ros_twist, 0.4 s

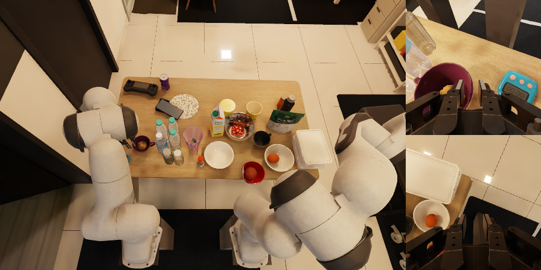R 242 -635 364, 1 -1 -100, -93 -37 0, 26. L 438 359 89, -49 -43 -76, -50 85 -16, 22. Camera -97 -11 1257, 45 -2 -89, 0 -100 2

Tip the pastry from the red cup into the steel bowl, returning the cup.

right_twist: {linear: {x: 0.000, y: 0.000, z: 0.000}, angular: {x: 0.00, y: 0.00, z: 0.00}}
right_gripper: {position: 0.026}
left_twist: {linear: {x: -0.008, y: -0.006, z: -0.029}, angular: {x: 0.00, y: 0.00, z: 0.00}}
left_gripper: {position: 0.022}
